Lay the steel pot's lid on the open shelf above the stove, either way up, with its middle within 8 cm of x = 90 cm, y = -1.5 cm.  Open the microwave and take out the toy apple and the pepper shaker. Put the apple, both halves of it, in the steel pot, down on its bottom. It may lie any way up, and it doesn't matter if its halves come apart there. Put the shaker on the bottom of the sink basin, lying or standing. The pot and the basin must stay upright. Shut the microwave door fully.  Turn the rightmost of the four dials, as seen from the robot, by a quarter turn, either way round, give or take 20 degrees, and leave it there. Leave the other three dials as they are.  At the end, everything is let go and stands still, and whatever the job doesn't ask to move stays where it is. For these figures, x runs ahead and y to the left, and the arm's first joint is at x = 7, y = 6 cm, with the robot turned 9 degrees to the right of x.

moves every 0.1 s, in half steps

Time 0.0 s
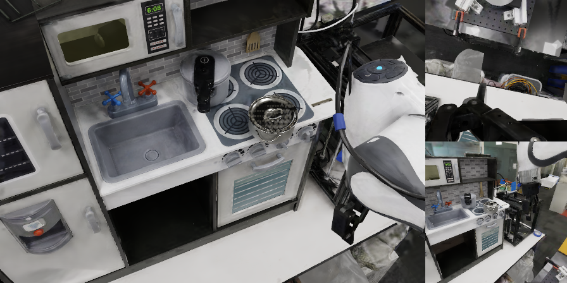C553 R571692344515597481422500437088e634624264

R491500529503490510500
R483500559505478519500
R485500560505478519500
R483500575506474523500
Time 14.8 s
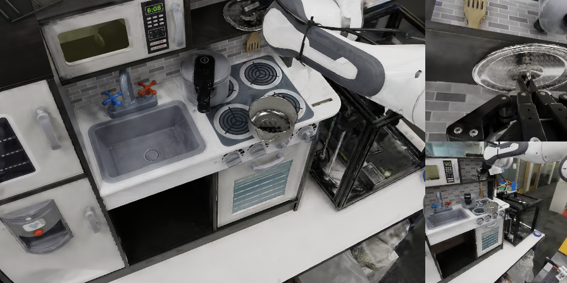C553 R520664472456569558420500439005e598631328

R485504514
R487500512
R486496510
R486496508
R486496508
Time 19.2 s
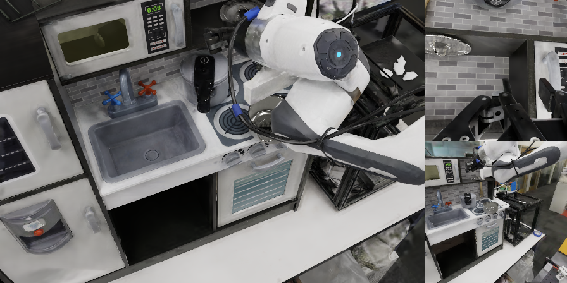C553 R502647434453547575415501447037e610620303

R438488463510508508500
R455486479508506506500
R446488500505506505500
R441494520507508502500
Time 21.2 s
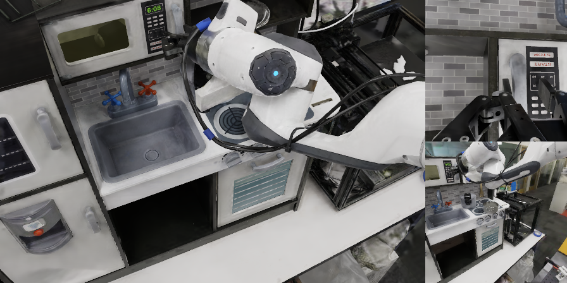C553 R482652437453542578414500449037e599625315

R500490523504504501500
R499494519
R497498513
R498500507
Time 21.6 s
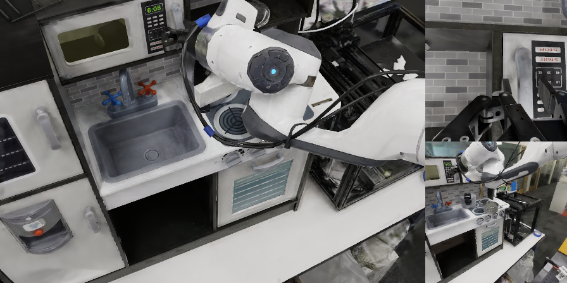C553 R482651439454541579414500450037e598625317

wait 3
R501500496
R501500496
R501500496
R501500496
R501500496
R501500496
R501500496
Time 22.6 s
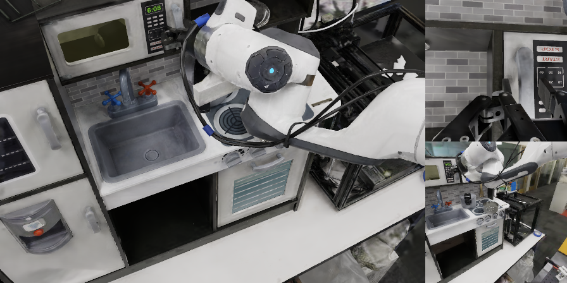C553 R482651440454540579413500450037e598626317

R501500496500500500463
R503500495500500500463
R503500497500500500463
R503500497500500500478
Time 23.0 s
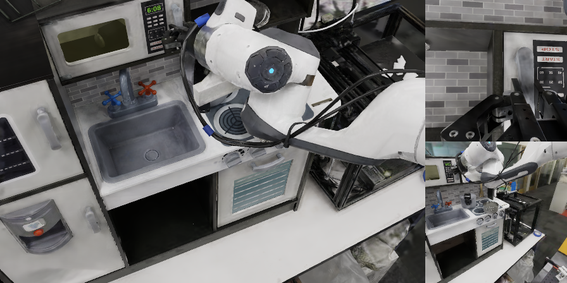C553 R482651440454541579413500450017e598626317

R505498496500500500484
R505498496500500500483
R505498496500500500483
R505498496
R505498496
R505498496
R505498496
R510500485500504500490
R513500472500506500490
R519500447500512500490
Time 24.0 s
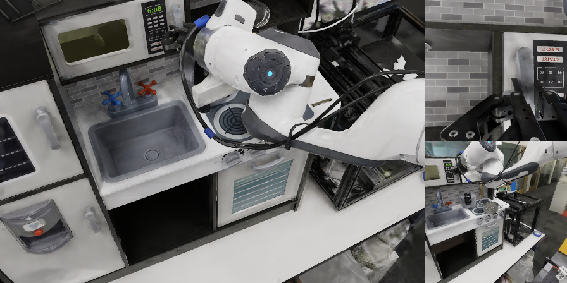C553 R482651438456540580412500452017e599625315

R523500425500516500490
R521500405499518498490
R520500391499518498490
R515500405499514498490
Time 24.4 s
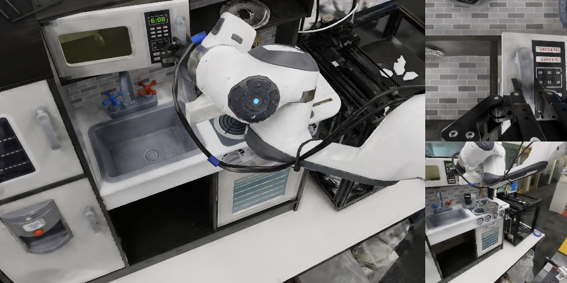C553 R485651427466541585407500462017e601622308

R506500403500514500490
R503500404502514499490
R501500421502512499490
R495500414502512499490
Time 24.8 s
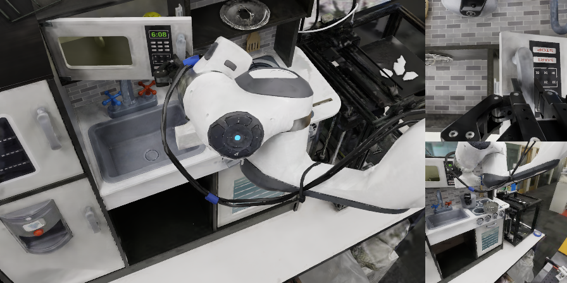C553 R485651415474541587404500471018e604620302

R490500410500514500490
R490500428500510500490
R485500423500512500490
R480500420500512500490
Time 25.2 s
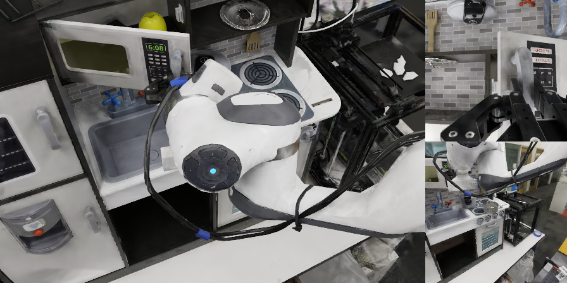C553 R483651404481541589402500479018e604620298

R474500412500516500490
R469500409500520500490
R464500416499522498490
R465500427499524498490
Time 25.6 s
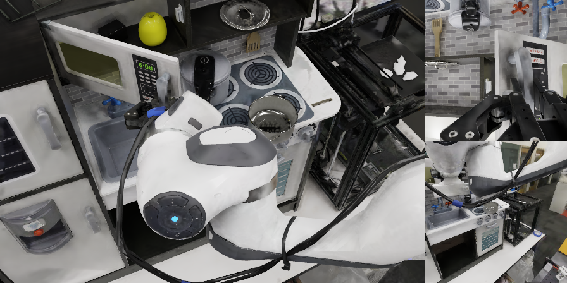C553 R477651390487540591401500486018e601621297

R462500432499526498490
R461500434499524498490
R467500449498520499490
R468500453498516499490
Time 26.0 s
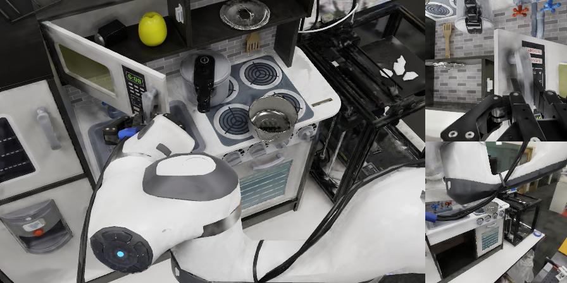C553 R473651382497539592400500496018e593623299

R470500459498514499490
R468500459498512499490
R468500461498512499490
R471500462496510499490
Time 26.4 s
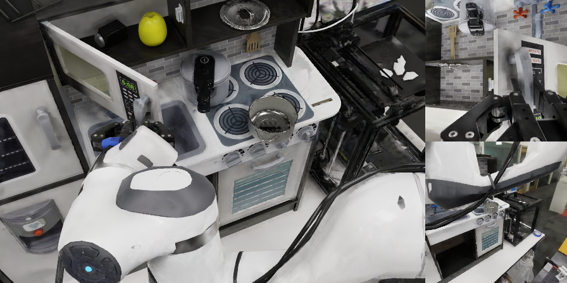C553 R469651378502539592400500502018e587626301

R472500466496508499490
R473502468496506499490
R473502470
R473502470
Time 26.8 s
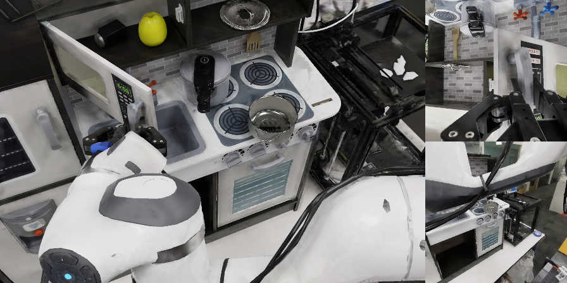C553 R468651376504540592400500505018e584627301

R473502470498504499490
R479502475
R482502478
R484502480
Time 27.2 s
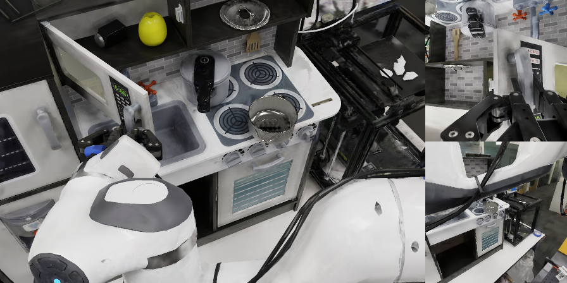C553 R466651374506540592400500506018e582629301

R485502481
R485502483
R485502483
R485502483
R485502483
R485502483
R485502483
R485502483
R485502483
R485502483
R478502473498500499514
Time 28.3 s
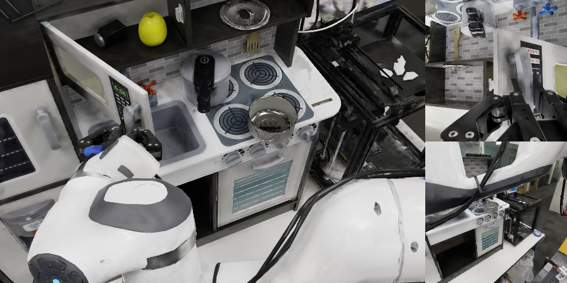C553 R466651374506540592400500506018e581629301

R470502465498500499509
R459502455498502499509
R449502452
R437512459
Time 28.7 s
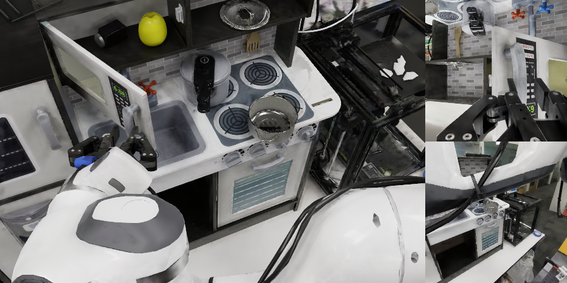C553 R464648367506538592400499507027e579630300

R429522470
R426528479495502497500
R427528483493504496500
R439528490493502496500
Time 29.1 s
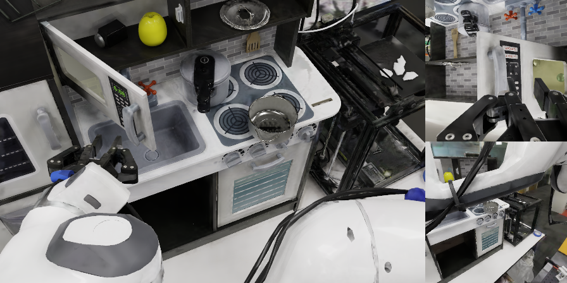C553 R458648363507538592400498509027e571635299

R444526493492502494500
R451524495494500493500
R455522496494500493500
R460522497494498493500
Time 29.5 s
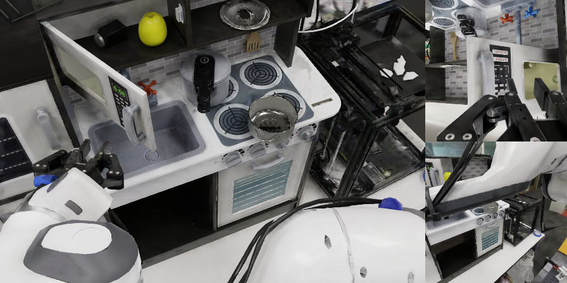C553 R453648361508539592401497510027e565640299

R462522498496498493500
R462520498496498493500
R462520498495498491500
R464522497495498491500
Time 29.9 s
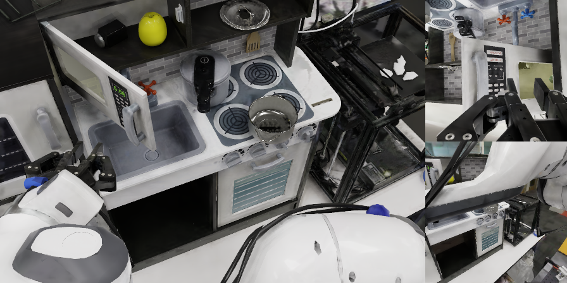C553 R451648360508539592401497510027e562643298

R468524498496498493500
R473524501496498493500
R478522504498498492500
R481520505498498492500
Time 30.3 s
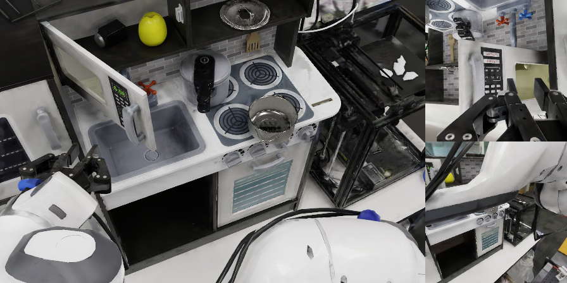C553 R449648360508540591401497511027e560645297

R483520505497498490500
R482522503497498490500
R484518502496498495500
R488510503
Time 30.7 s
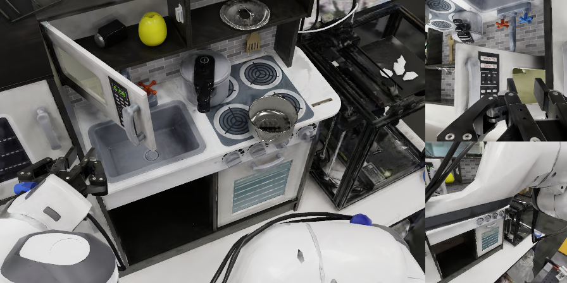C553 R448651360509540591400500510027e558648297

R495500504
R499494502
R502492501
R502496499
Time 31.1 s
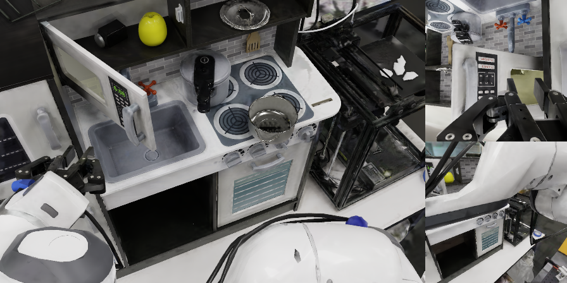C553 R447651360509541591400500510027e557649297

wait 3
R512502499502498499500
R524502497502494499500
R537502498502492499500
R549500499500490500500
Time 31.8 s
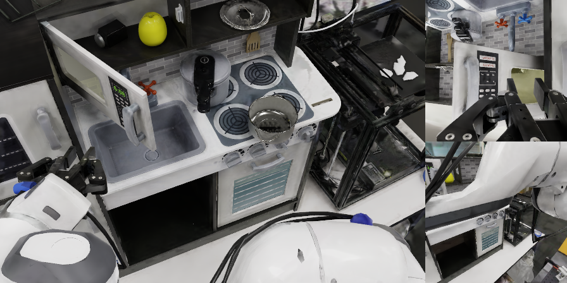C553 R447651360509540591400501509027e558647297

R562502499499486502500
R570506497497484503500
R580510497499484502540
R587514499499484502540
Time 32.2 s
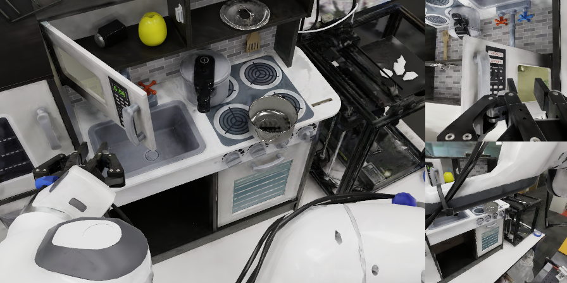C553 R453649361503540592400502502027e569637299

R594518501499482502540
R599522506499480502539
R607524510499478502526
R614526514499478502513
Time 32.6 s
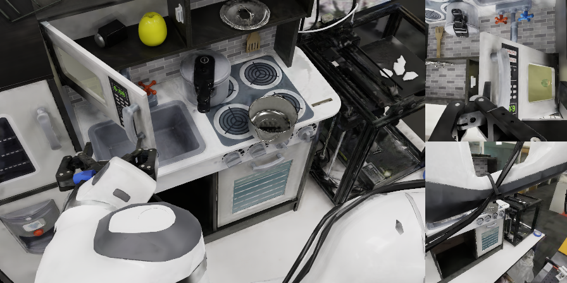C553 R462649363492540591400502491078e587626297

R623528518499478502500
R630528520497476503500
R634530525496476501500
R636530527496478501500
